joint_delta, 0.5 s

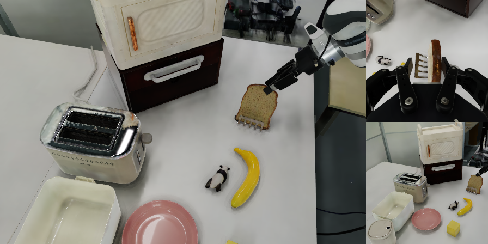R joints -17 3 -38 -124 56 122 -77, 446 -377 146, 63 28 -73, -6 -91 -40, 58. Camera 512 283 820, 18 -55 -82, -95 -30 0

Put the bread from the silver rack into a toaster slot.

R507521512480557542450459
